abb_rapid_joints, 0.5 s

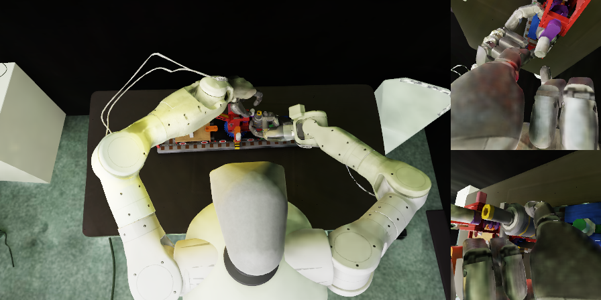R joints 67 -50 5 87 127 -42 -16, 504 -87 161, 81 48 -35, 51 -86 0, 40, tips -35 -72 201, -32 -120 202, -15 -76 99, 4 -80 92, 22 -87 79. L joints 115 -20 -34 80 -65 10 5, 499 -57 251, -19 -28 -94, 84 -55 -1, 28, tips -34 86 194, -32 121 194, -12 79 97, 5 80 91, 24 86 80. Camera 3 52 1301, 32 -1 -95, -7 -100 -1
T_ROB_R: MoveAbsJ [67.5,-49.6,5.5,87.5,127.3,-42.3,-16.0], vmax, fine, tool0;
T_ROB_R: g_MoveTo 40.4;
T_ROB_R: Set_thumb [-34.6,-71.7,201.5];
T_ROB_R: Set_index [-31.6,-120.5,201.5];
T_ROB_R: Set_middle [-15.5,-75.7,99.4];
T_ROB_R: Set_ring [3.7,-80.2,92.1];
T_ROB_R: Set_little [22.1,-87.1,79.0];
T_ROB_L: MoveAbsJ [115.4,-19.9,-33.5,80.1,-65.2,10.4,4.6], vmax, fine, tool0;
T_ROB_L: g_MoveTo 27.8;
T_ROB_L: Set_thumb [-34.3,85.9,194.4];
T_ROB_L: Set_index [-32.2,120.7,193.5];
T_ROB_L: Set_middle [-12.3,79.2,97.3];
T_ROB_L: Set_ring [5.3,80.3,91.2];
T_ROB_L: Set_little [24.5,85.6,80.4];

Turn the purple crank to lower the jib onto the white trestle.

T_ROB_R: g_MoveTo 27.8;
T_ROB_R: Set_thumb [-34.7,-71.2,201.6];
T_ROB_R: Set_index [-31.5,-120.1,201.5];
T_ROB_R: Set_middle [-15.4,-75.6,99.5];
T_ROB_R: Set_ring [3.8,-80.2,92.2];
T_ROB_L: MoveAbsJ [114.5,-19.6,-33.9,79.7,-65.8,9.6,4.7], vmax, fine, tool0;
T_ROB_L: g_MoveTo 30.0;
T_ROB_L: Set_thumb [-33.9,86.7,194.0];
T_ROB_L: Set_index [-32.1,120.5,193.4];
T_ROB_L: Set_middle [-12.2,79.1,97.4];
